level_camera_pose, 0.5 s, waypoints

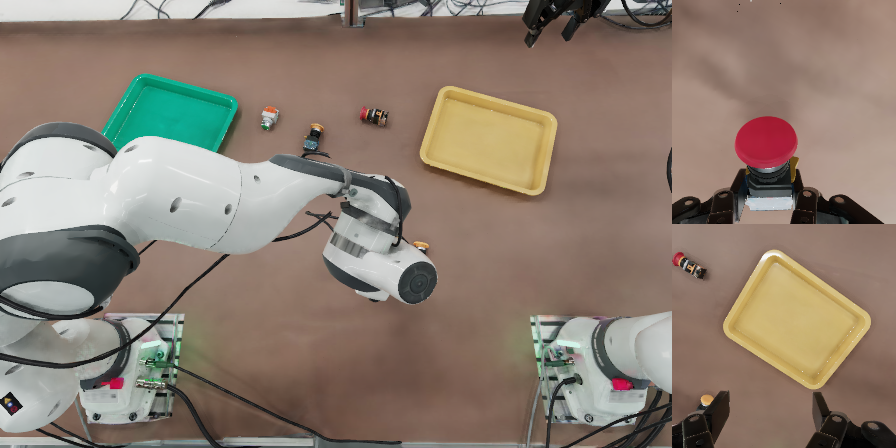R 379 552 545, -2 99 -11, 97 5 25, 68. L 42 872 269, -20 86 47, -89 5 -46, 36. Camera 936, -2 95 33, 100 2 0
R595638386498599489597505525068 L510718317480586547411505454036

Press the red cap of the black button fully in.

R575645377488599494586513549068 L508705325503595532423523440000
